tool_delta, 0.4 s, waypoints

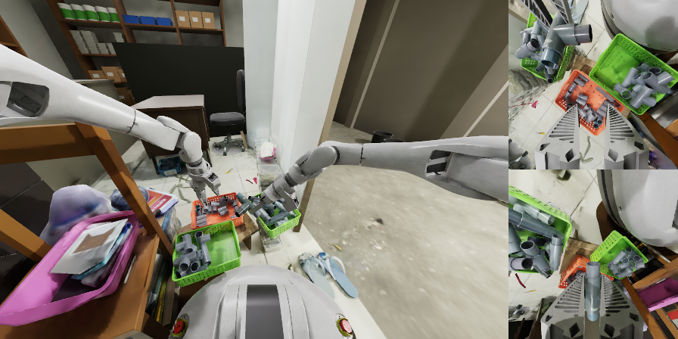R -2 528 475, -57 80 15, -50 -20 -84, 36. L -210 508 522, 5 98 20, -56 19 -80, 65. Base. Camera 759, 0 54 84, 100 0 0

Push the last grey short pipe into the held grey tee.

R492445473514520500464 L465486538508491493501 B500500500
